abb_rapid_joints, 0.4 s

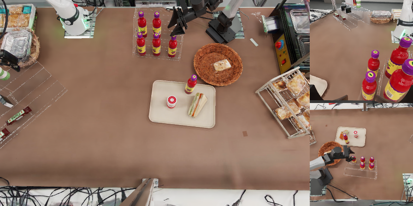R joints -3 72 52 -4 17 9, 385 -64 229, 85 -34 -40, -38 -93 -2, 53. Camera 844 473 1049, -18 -28 -94, -83 56 -1
MoveAbsJ [-2.8,72.3,51.9,-4.4,17.3,8.8], vmax, fine, tool0;
g_MoveTo 52.9;

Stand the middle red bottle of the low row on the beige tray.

MoveAbsJ [3.7,86.4,63.2,-9.2,44.9,26.9], vmax, fine, tool0;
